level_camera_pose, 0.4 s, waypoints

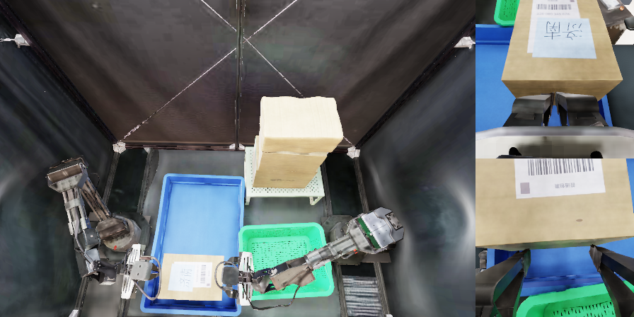R -23 948 13, -69 73 4, 5 -1 100, 64. L -246 921 23, 67 74 -5, -4 -3 -100, 0. Camera 1139, 2 90 44, 100 -2 0
R494737253431573504505499600064 L439730256567574495496497400000

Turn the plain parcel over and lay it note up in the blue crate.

R490747251428569505506499600064 L437745254571570499497502400000
